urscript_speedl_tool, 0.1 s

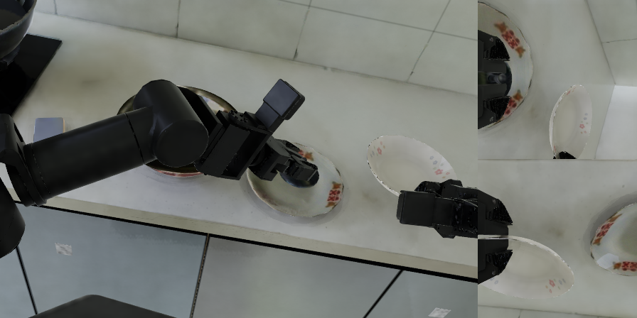R 455 624 564, 1 71 71, 1 -71 71, 5. L 227 615 625, 70 53 47, 57 -3 -82, 14. Camera 708, 12 70 70, 99 -17 0

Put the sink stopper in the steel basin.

speedl(in_tool([0.000, 0.000, 0.000, 0.00, 0.00, 0.00]), a=5) # right
rq_move(255) # right
speedl(in_tool([0.021, -0.003, -0.012, 0.00, 0.00, 0.00]), a=5) # left
rq_move(255) # left
